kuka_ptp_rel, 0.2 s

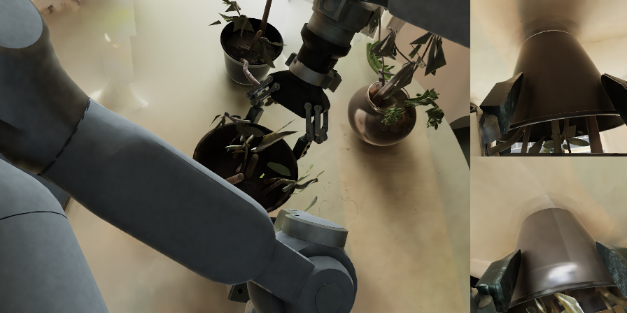R joints 32 81 -90 47 -130 -22 81, 504 29 88, -42 34 -84, -66 -75 3, 73. L joints 143 67 -82 -130 50 20 78, 404 77 86, 64 4 -77, 13 98 16, 73. Camera -7 206 845, 55 -14 -82, -8 -99 12

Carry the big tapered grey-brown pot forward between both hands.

R: PTP_REL {A1 -0.41, A2 0.44, A3 -0.33, A4 -0.92, A5 0.05, A6 -0.67, A7 0.15}
R: GRIP(70.3)
L: PTP_REL {A1 -0.85, A2 1.41, A3 1.47, A4 0.56, A5 -1.06, A6 1.38, A7 -0.94}
L: GRIP(70.6)
